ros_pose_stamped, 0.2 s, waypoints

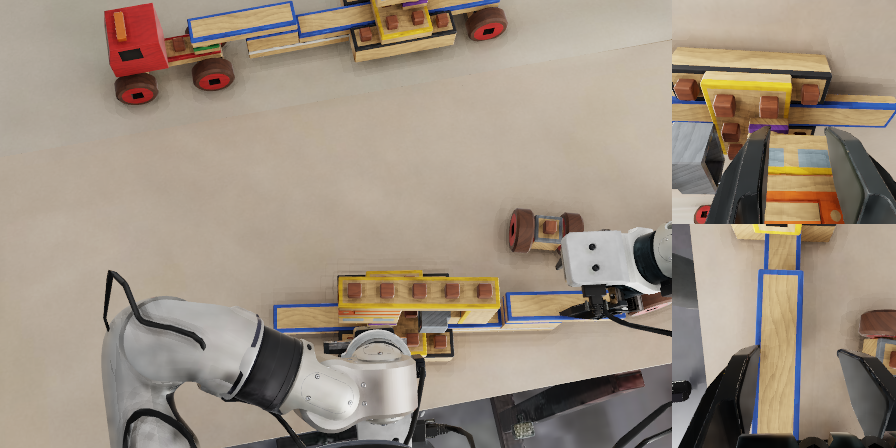R 252 -248 86, 1 50 -87, 100 -2 0, 46. L 207 -31 94, 30 -1 -95, 4 100 1, 31. Camera 70 17 929, 31 -3 -95, -10 -100 0
right_pose: {position: {x: 0.2525, y: -0.2485, z: 0.0864}, orientation: {x: -0.690, y: -0.675, z: -0.187, w: 0.180}}
right_gripper: {position: 0.0464}
left_pose: {position: {x: 0.2070, y: -0.0313, z: 0.0938}, orientation: {x: 0.019, y: 0.988, z: 0.000, w: 0.151}}
left_gripper: {position: 0.0305}

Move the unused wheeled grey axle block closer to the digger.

right_pose: {position: {x: 0.2518, y: -0.2490, z: 0.0865}, orientation: {x: -0.693, y: -0.671, z: -0.189, w: 0.182}}
right_gripper: {position: 0.0472}
left_pose: {position: {x: 0.2072, y: -0.0358, z: 0.0987}, orientation: {x: 0.024, y: 0.987, z: -0.012, w: 0.156}}
left_gripper: {position: 0.0293}
